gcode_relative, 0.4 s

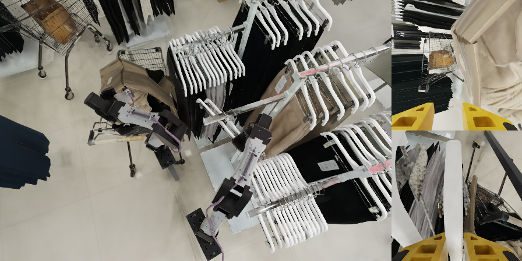R 329 43 1189, -6 32 -94, -99 -17 0, 12. L -78 522 1249, 23 85 -48, 5 -50 -86, 23. Camera 11 -132 2122, 17 32 -93, 88 -48 0

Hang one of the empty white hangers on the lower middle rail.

T1 G91 G1 X0.2 Y0.0 Z0.1 A0.0 B0.1 C-0.1 S0.0
T2 G91 G1 X0.0 Y0.0 Z0.0 A0.0 B0.0 C0.0 S23.6
